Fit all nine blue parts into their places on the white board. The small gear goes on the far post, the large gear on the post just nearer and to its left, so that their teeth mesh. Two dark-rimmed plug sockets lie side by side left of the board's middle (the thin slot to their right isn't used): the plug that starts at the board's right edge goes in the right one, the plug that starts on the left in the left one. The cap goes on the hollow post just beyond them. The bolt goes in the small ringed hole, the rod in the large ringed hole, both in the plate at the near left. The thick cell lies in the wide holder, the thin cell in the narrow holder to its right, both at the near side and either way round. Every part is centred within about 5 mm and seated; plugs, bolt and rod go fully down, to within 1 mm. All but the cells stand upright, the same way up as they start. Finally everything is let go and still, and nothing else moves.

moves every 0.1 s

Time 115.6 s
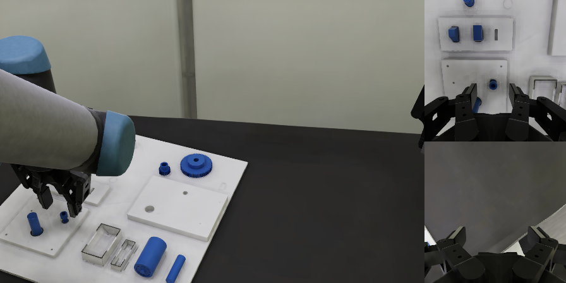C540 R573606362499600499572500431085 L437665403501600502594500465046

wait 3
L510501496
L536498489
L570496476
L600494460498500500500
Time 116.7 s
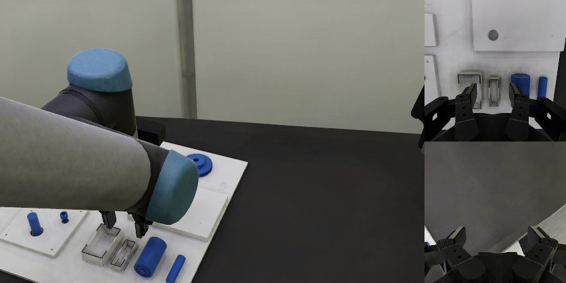C540 R573606362499600499572500431085 L468664389501600501594500465046

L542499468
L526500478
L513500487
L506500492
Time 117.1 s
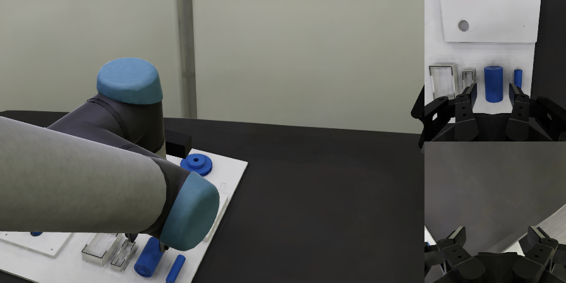C540 R573606362499600499572500431085 L476663383500600500594500465046

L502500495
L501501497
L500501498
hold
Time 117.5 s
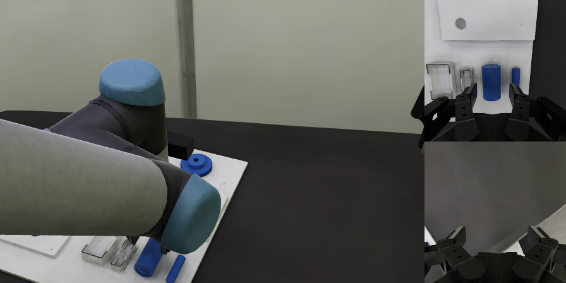C540 R573606362499600499572500431085 L477663382500600499594500465046

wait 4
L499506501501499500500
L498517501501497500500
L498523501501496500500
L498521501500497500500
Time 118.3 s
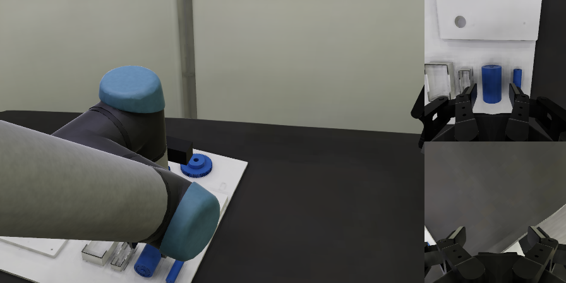C540 R573606362499600499572500431085 L476666382500600500594500466046

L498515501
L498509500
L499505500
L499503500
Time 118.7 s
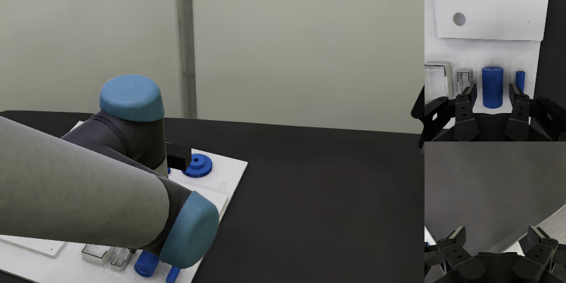C540 R573606362499600499572500431085 L476669382500600500595500468046

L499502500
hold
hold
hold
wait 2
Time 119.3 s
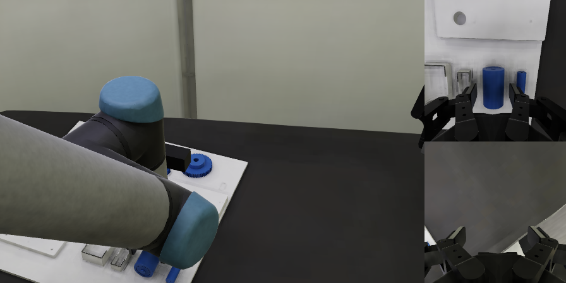C540 R573606362499600499572500431085 L476669382500600500595500468046

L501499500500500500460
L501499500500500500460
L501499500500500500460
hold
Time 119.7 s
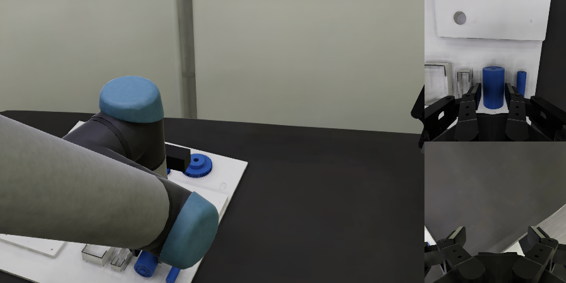C540 R573606362499600499572500431085 L476669382500600500595500468032

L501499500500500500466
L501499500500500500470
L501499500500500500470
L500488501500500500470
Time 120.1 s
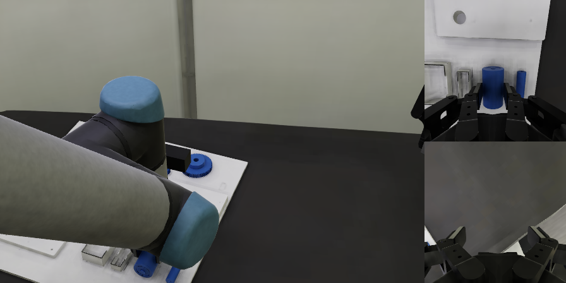C540 R573606362499600499572500431085 L476669382500600499595500468030

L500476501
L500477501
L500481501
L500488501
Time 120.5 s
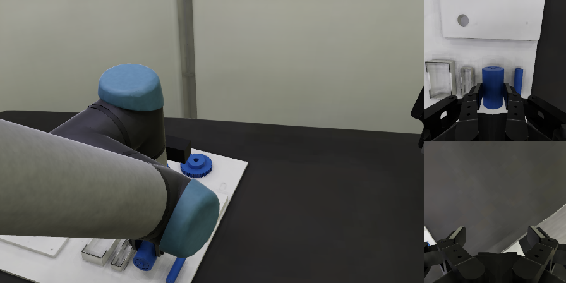C540 R573606362499600499572500431085 L476665382500600499595500468030

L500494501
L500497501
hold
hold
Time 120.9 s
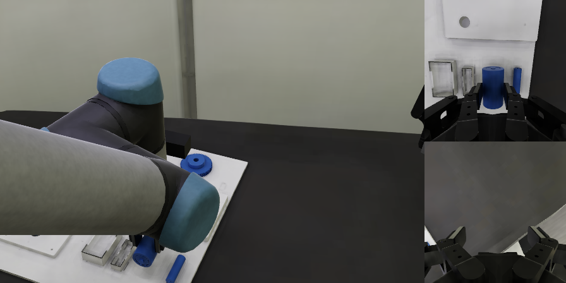C540 R573606362499600499572500431085 L476663382500600499595500468030

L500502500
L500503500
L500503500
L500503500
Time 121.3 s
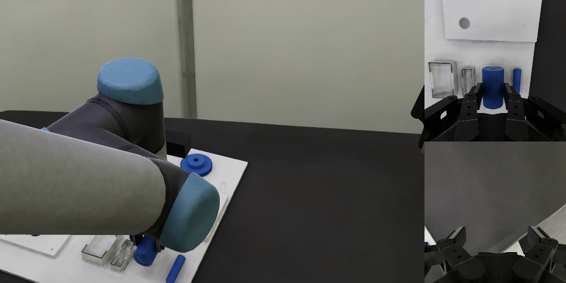C540 R573606362499600499572500431085 L476663383500600500595500468030

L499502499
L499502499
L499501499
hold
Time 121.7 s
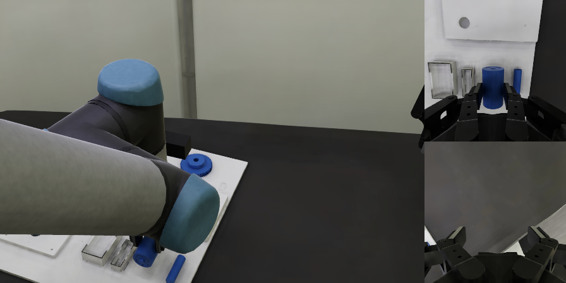C540 R573606362499600499572500431085 L476663383500600500595500468030

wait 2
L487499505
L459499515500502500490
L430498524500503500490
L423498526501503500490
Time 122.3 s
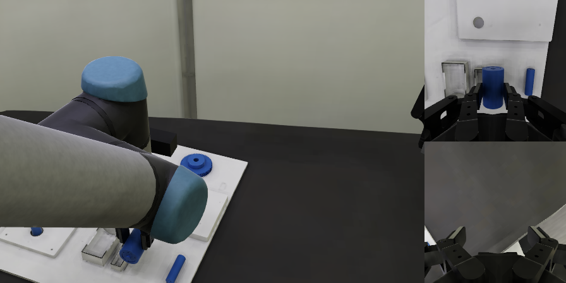C540 R573606362499600499572500431085 L468664385500600499594500467030

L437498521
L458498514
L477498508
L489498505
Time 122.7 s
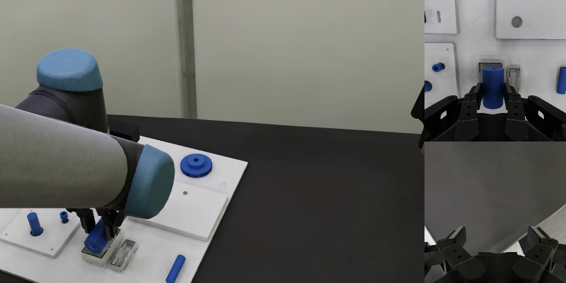C540 R573606362499600499572500431085 L455663389500600500594500466030

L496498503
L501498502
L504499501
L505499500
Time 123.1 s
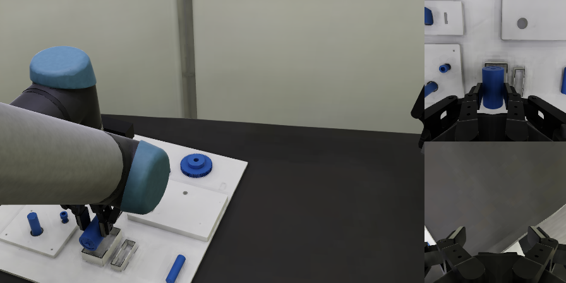C540 R573606362499600499572500431085 L454663390500600500594500465030

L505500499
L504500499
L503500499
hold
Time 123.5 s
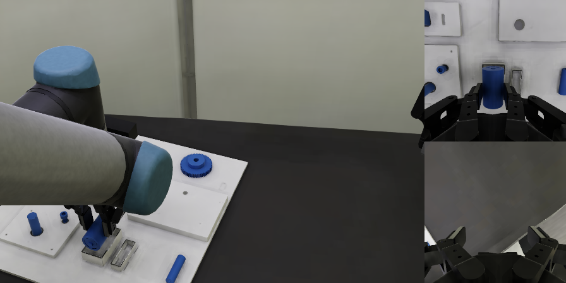C540 R573606362499600499572500431085 L455663390500600500594500466030

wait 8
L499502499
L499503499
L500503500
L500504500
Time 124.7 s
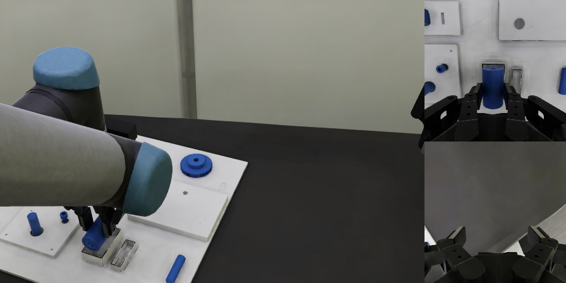C540 R573606362499600499572500431085 L455663390500600500594500465030

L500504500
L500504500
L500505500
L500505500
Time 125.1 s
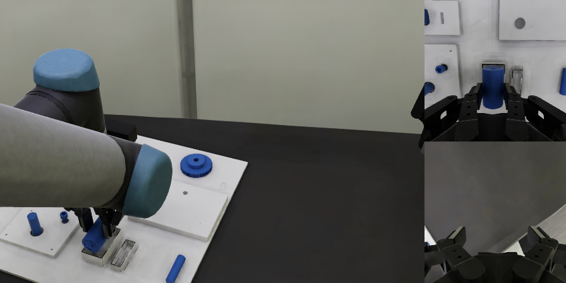C540 R573606362499600499572500431085 L455664390500600500594500465030

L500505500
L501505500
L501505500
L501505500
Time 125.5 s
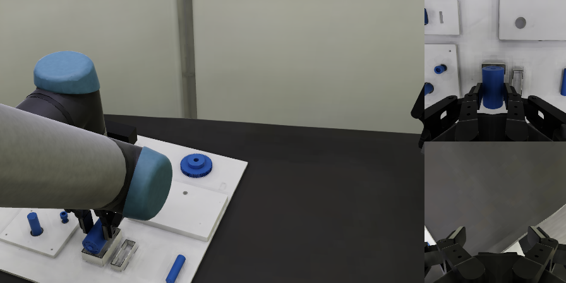C540 R573606362499600499572500431085 L455665390500600500594500465030

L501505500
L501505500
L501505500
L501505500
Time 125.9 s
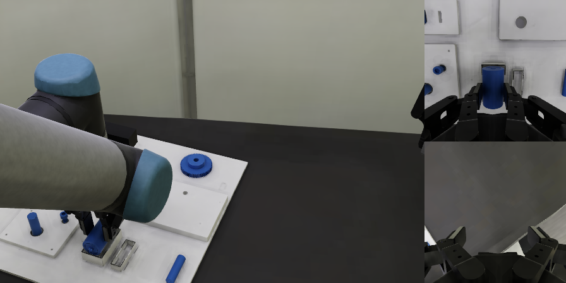C540 R573606362499600499572500431085 L455666390500600500594500465030

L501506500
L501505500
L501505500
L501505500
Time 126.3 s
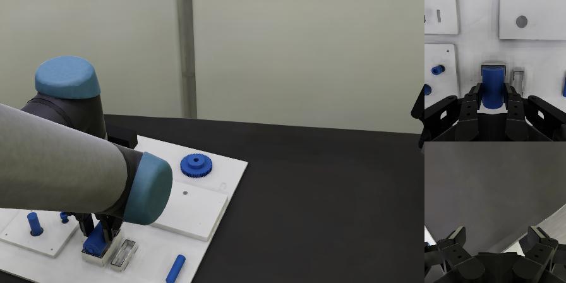C540 R573606362499600499572500431085 L455666390500600500594500465030

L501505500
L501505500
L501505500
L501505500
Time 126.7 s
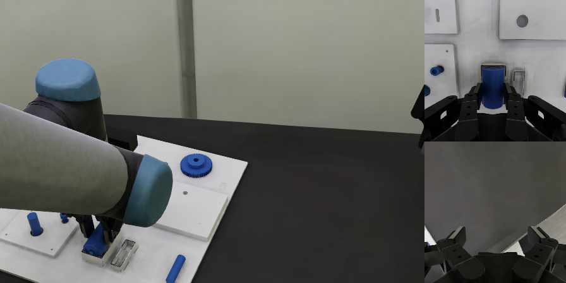C540 R573606362499600499572500431085 L455667390500600500594500465030

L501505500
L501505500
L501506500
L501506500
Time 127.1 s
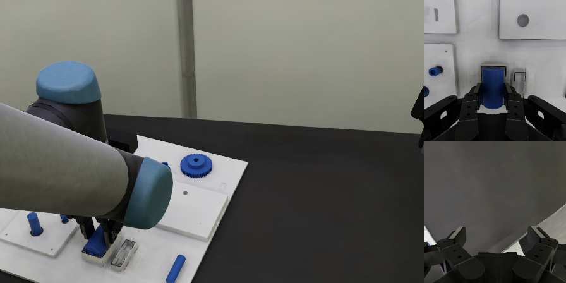C540 R573606362499600499572500431085 L455668390500600500594500465030

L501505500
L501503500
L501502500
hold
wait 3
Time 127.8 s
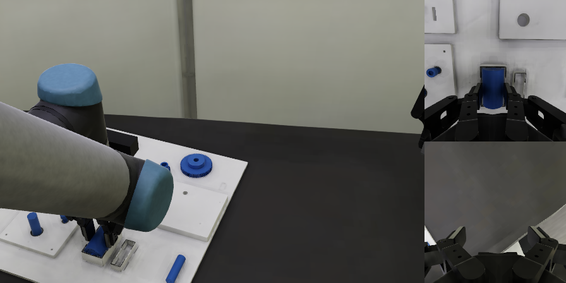C540 R573606362499600499572500431085 L455669390500600500594500466029

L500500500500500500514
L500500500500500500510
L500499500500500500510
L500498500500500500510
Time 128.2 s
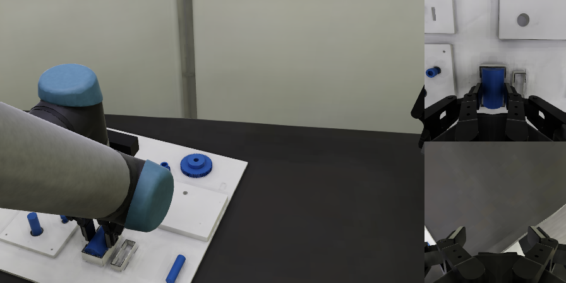C540 R573606362499600499572500431085 L455669390500600500594500466036

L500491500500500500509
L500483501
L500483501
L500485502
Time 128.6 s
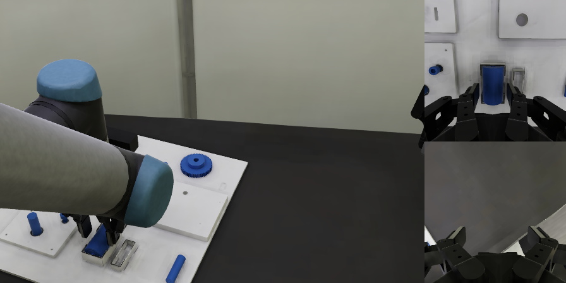C540 R573606362499600499572500431085 L455667390500600500594500466040

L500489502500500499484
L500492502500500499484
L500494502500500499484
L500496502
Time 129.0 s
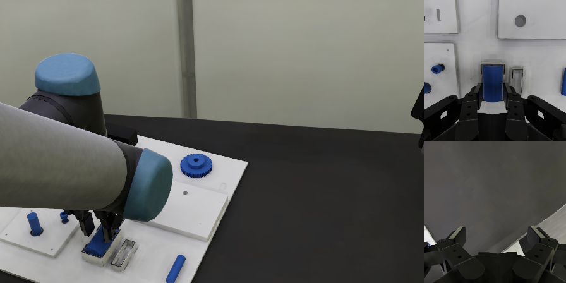C540 R573606362499600499572500431085 L455665390500600499594500465026

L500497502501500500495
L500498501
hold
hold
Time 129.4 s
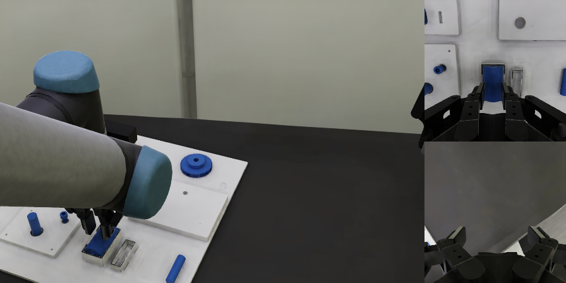C540 R573606362499600499572500431085 L455665390500600500594500465024

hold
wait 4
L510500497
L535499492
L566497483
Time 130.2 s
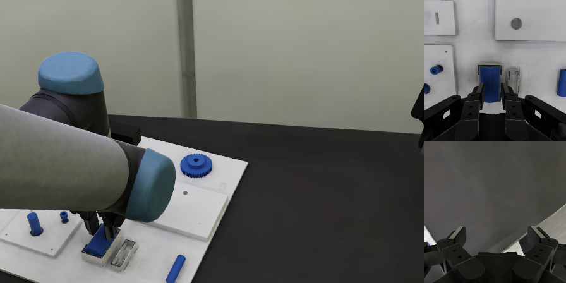C540 R573606362499600499572500431085 L458665389500600500594500465024

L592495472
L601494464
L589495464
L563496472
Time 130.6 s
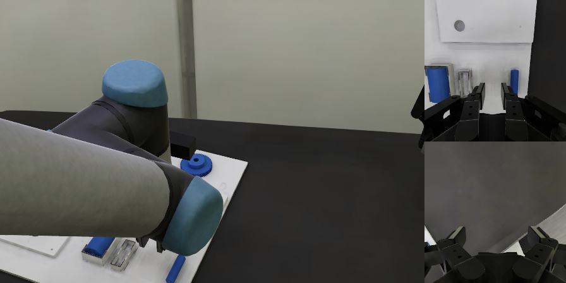C540 R573606362499600499572500431085 L480663382500600500594500465024

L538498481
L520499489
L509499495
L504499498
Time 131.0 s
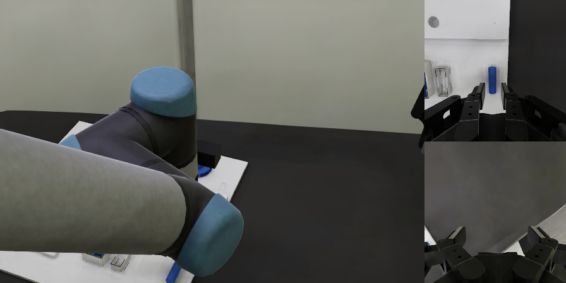C540 R573606362499600499572500431085 L487663378500600500594500465024

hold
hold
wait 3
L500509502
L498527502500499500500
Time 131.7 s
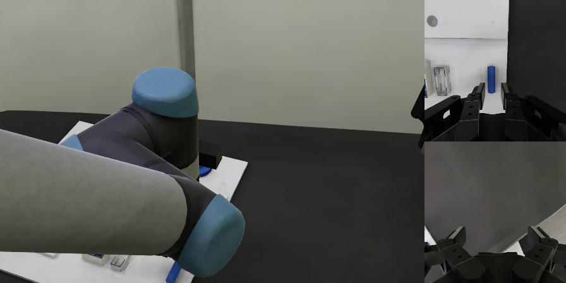C540 R573606362499600499572500431085 L487663378500600500594500465024

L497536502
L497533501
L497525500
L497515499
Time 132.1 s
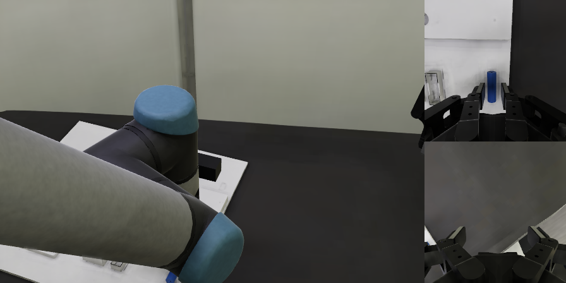C540 R573606362499600499572500431085 L487670379500600500594500466024

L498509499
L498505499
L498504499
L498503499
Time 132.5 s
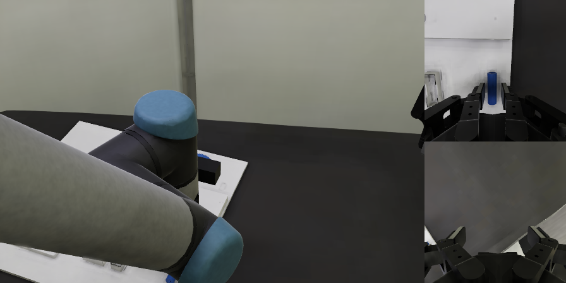C540 R573606362499600499572500431085 L487672378500600500594500466024

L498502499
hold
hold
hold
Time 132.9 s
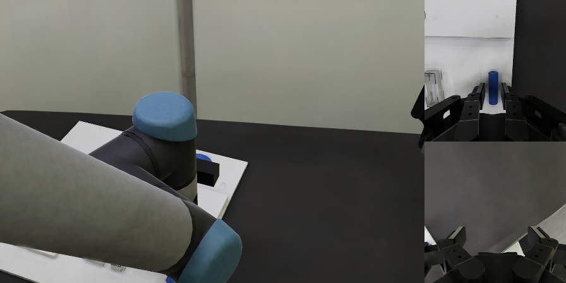C540 R573606362499600499572500431085 L486672378500600500594500466024

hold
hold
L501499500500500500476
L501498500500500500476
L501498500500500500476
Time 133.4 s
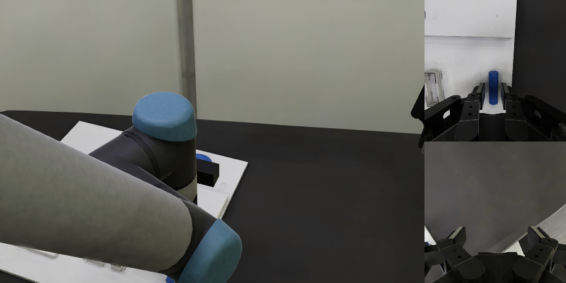C540 R573606362499600499572500431085 L486672378500600500594500466019

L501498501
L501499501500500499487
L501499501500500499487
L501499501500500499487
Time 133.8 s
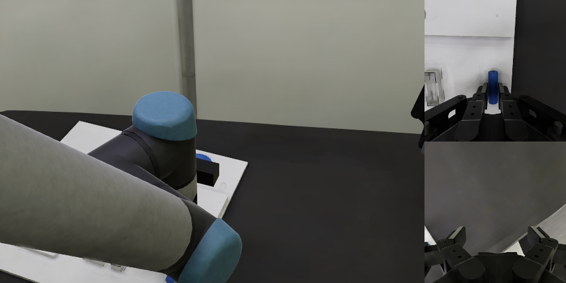C540 R573606362499600499572500431085 L486672378500600500594500466013

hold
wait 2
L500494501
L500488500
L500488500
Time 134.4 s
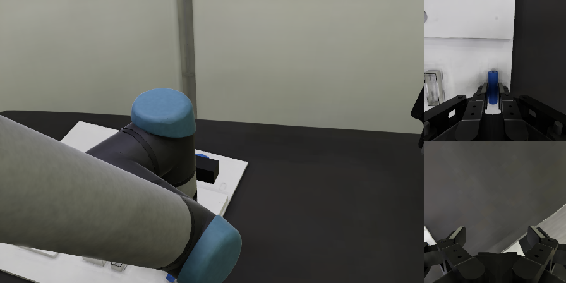C540 R573606362499600499572500431085 L486671378501600500594499466013

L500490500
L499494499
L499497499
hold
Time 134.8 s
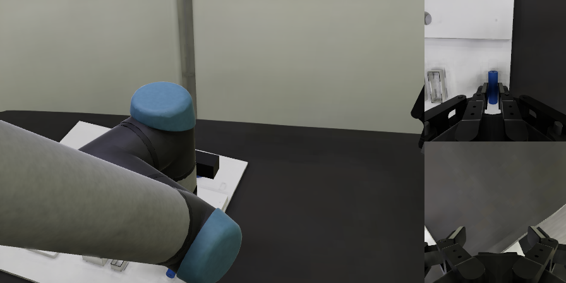C540 R573606362499600499572500431085 L486669378501600500594499466013

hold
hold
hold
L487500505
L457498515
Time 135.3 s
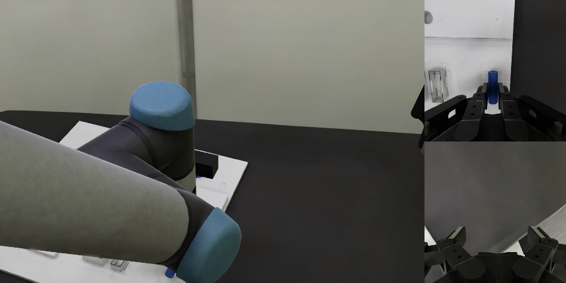C540 R573606362499600499572500431085 L485669379500600500594499466013

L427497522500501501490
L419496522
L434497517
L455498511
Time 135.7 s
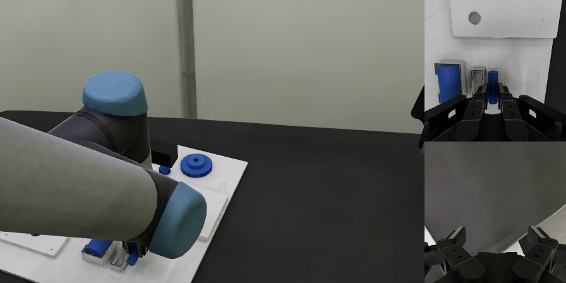C540 R573606362499600499572500431085 L469668384500600500594500466013

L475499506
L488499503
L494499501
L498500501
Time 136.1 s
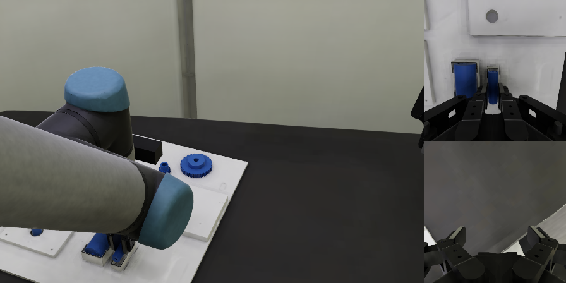C540 R573606362499600499572500431085 L465668385500600500594500466013

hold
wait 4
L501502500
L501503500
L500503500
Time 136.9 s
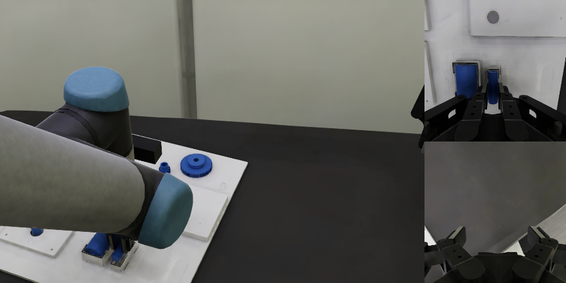C540 R573606362499600499572500431085 L464668385500600500594500466013

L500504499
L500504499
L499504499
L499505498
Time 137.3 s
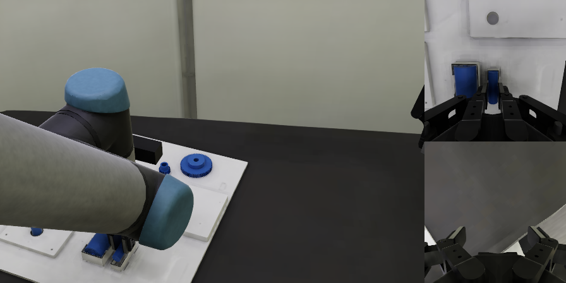C540 R573606362499600499572500431085 L465668386500600500594500466013

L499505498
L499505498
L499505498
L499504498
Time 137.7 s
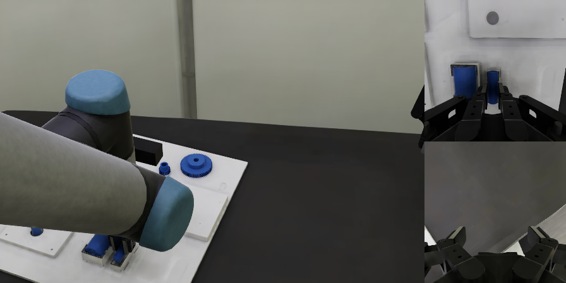C540 R573606362499600499572500431085 L465669386500600500594500466013

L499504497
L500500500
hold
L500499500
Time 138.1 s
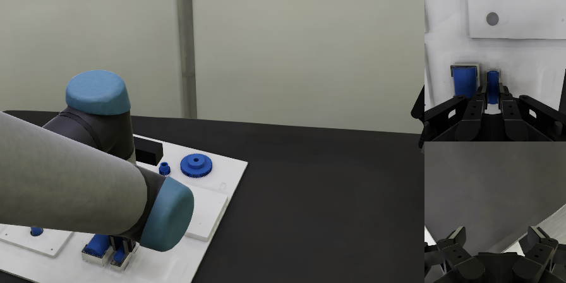C540 R573606362499600499572500431085 L465669386500600500594500466013

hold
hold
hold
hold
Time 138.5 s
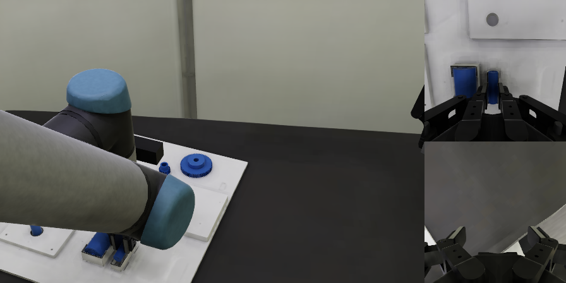C540 R573606362499600499572500431085 L465669386500600500594500466013

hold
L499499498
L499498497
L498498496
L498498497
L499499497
